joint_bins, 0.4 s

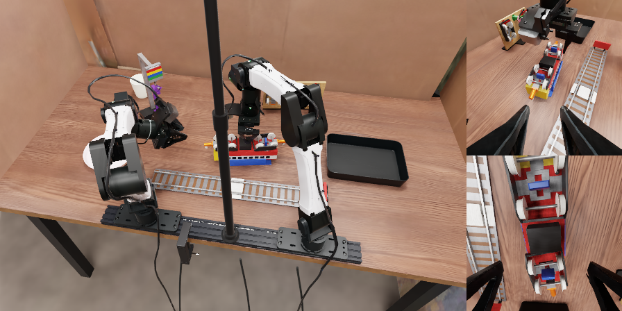R joints 37 117 105 -79 0 -59, 321 -13 136, 3 2 -100, 99 11 3, 89. L joints 24 59 41 -60 62 77, 217 184 194, 46 -76 -45, -86 -51 -1, 32. Camera -472 -96 919, 65 11 -75, 17 -99 0

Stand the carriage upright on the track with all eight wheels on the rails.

129 128 120 136 128 122 255 128 128 128 128 128 128 92
